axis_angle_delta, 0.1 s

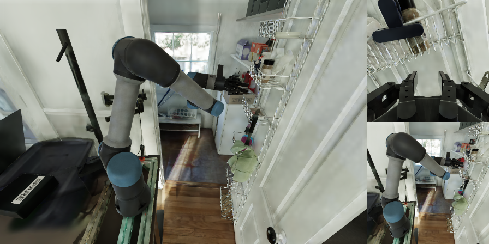R 549 325 400, 97 -25 -8, -26 -91 -33, 35. Camera 186 -380 650, 6 84 -54, 100 -6 2

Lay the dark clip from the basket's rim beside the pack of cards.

position: -1.9 0.5 0.9; rotation: -0.74 -0.64 -0.20 3.0; gripper: 3.6
